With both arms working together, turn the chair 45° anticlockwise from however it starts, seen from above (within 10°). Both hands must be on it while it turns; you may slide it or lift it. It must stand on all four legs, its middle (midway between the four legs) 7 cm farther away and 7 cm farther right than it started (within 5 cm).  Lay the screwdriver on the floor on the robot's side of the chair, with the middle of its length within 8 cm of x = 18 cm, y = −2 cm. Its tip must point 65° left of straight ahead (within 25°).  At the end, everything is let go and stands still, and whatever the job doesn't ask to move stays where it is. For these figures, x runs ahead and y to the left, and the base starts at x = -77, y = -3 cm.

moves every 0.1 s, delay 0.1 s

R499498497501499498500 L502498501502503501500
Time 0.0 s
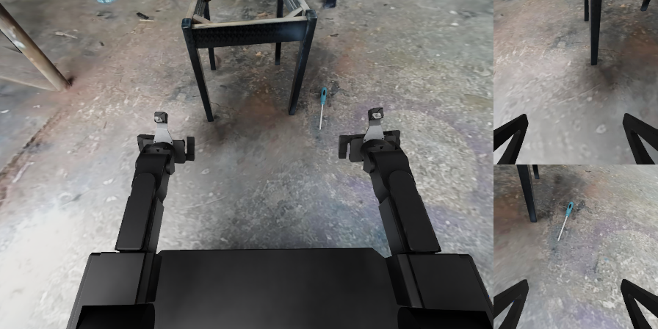C560 R582632349512555583599483497099e587608231 L444634350491554584599513503099e439609232

R498497493501498496500 L503496501505506502500
R496493488502496492500 L504495500508510505500
R495491483503495489500 L503495499510513507500
R496490481503495488500 L505498496509513507500
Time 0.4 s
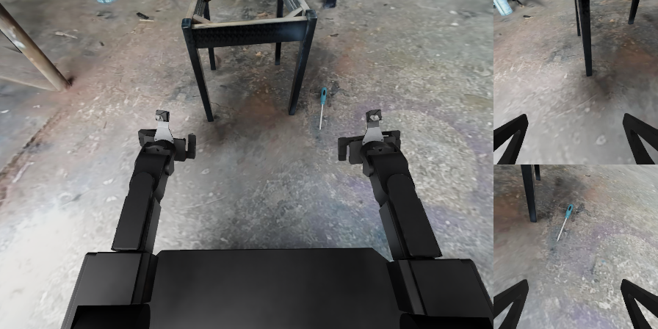C560 R582631346514551585597474500099e588608228 L447628353500541591598518492099e435608232

R495489482504495489500 L505501494509513507500
R494488483504495489500 L507501495509514507500
R494489482503495489500 L504504495508514508500
R494489483504494489500 L504504495508513508500
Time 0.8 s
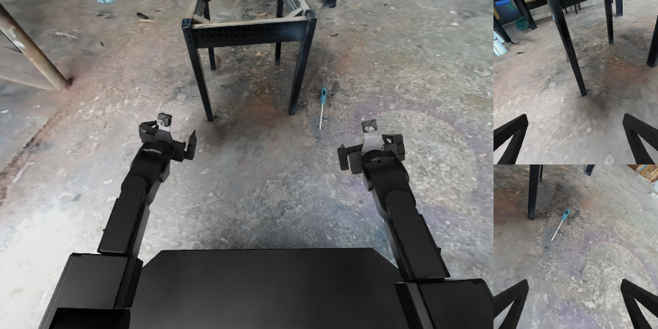C560 R580627339516545588592460504099e591607221 L451623353515524596593529478099e428605231

R494489482504494489500 L505504496508513507500
R495490482503495489500 L506502498509514507500
R494489482503495489500 L504501500509514508500
R493488483503494489500 L503496503510513508500
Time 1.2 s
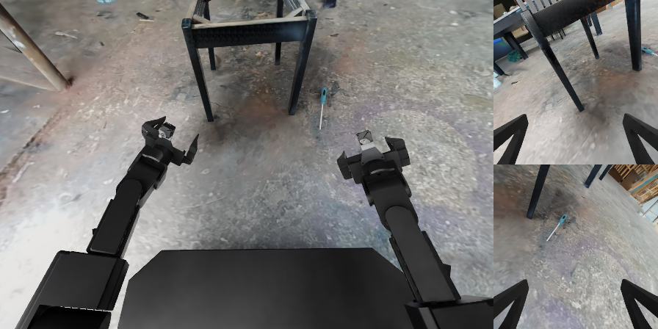C560 R579624334516539591585448507099e593606216 L454622352530513594586540467099e422602232

R493488482504494489500 L504492505511513507500
R494489482504494490500 L505494504511514507500
R493491482503494490500 L504496503510513508500
R494489482503495489500 L502496504510513507500
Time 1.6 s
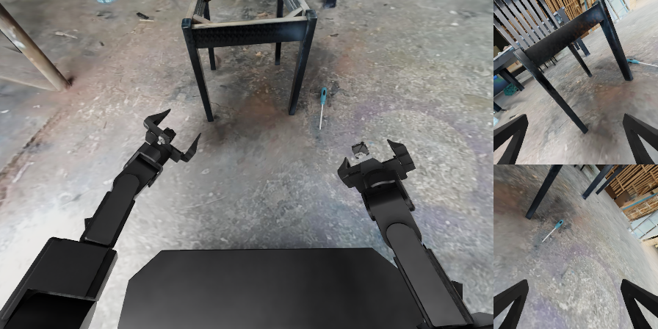C560 R577620327515531594574434510099e597603209 L458618353550499587572556459099e416598238

R493489482503495489500 L504495504510513507500
R492489482503494490500 L503496505510512508500
R493490482503494490500 L503494503511513507500
R494489482504495489500 L502495504510513507500
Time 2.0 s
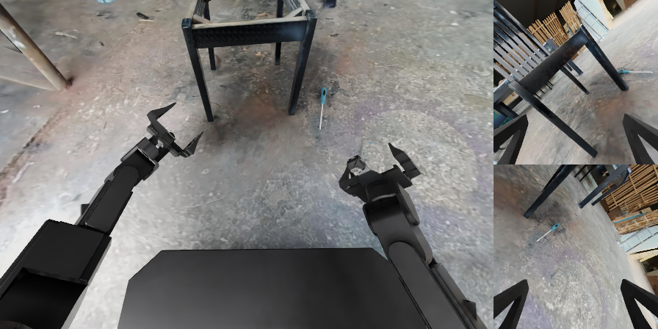C560 R575616321513524596563423510099e601601204 L462614353567490574559568457099e412594245

R493490482503495489500 L501496505510512508500
R492491482503494490500 L502495505511512507500
R493490482503494490500 L502496504510513507500
R493490482503495489500 L502497504510512508500
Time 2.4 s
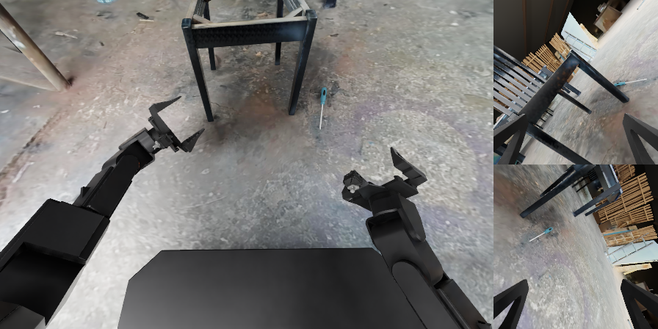C560 R573612315510517598550414510099e604597199 L465610354581484557544580459099e411590254

R493490482503495490500 L501495505511512508500
R493490482503495490500 L501495504510512507500
R493490482503494489500 L501495505510512507500
R492490482502494490500 L503495504511513507500
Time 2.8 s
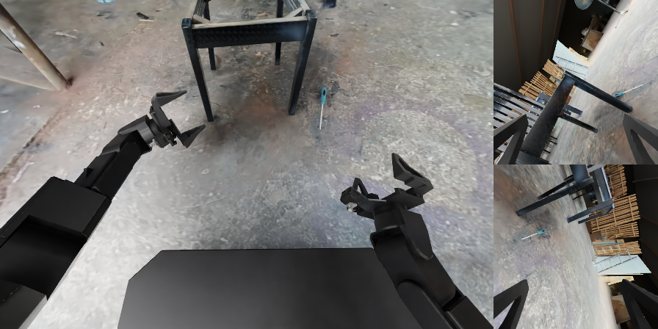C560 R571609308506511599536407508099e608594195 L468607354591484537529590468099e412585263

R493490481503495490500 L504495505510512507500
R493489481504495490500 L507495506510512506500
R493492481502495490500 L509495504511513506500
R493491482502494490500 L508495505510513506500
